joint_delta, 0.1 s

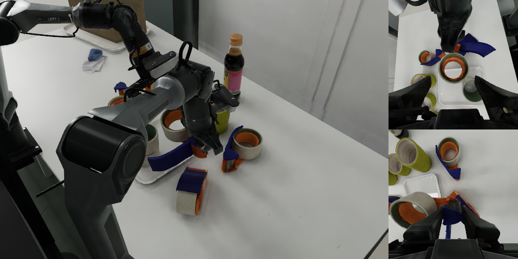R joints 22 92 -72 3 62 31, 321 -162 169, 21 11 -97, -18 -97 -15, 40. L joints -36 105 -96 -23 62 65, 322 -34 211, 13 -48 -87, -98 9 -19, 99. Camera -74 -582 749, 48 54 -69, 75 -66 0

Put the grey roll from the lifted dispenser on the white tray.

R500508501502496501460 L501507497491501506501
